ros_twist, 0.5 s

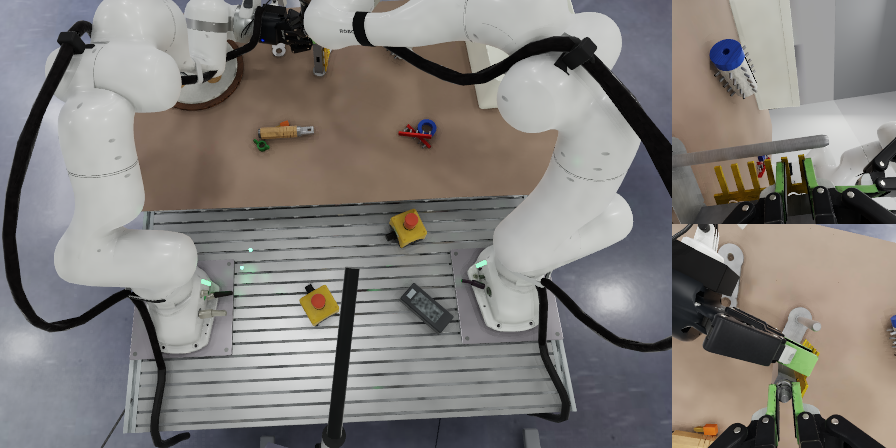R 539 29 148, 17 5 -98, 28 -96 0, 15. L 570 15 102, -25 -97 0, 1 0 100, 21. Camera -219 21 1083, 29 -1 -96, -6 -100 -1

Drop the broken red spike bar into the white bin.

right_twist: {linear: {x: 0.001, y: 0.001, z: 0.000}, angular: {x: 0.00, y: 0.00, z: 0.00}}
right_gripper: {position: 0.000}
left_twist: {linear: {x: 0.002, y: 0.008, z: 0.000}, angular: {x: 0.00, y: 0.00, z: 0.00}}
left_gripper: {position: 0.000}
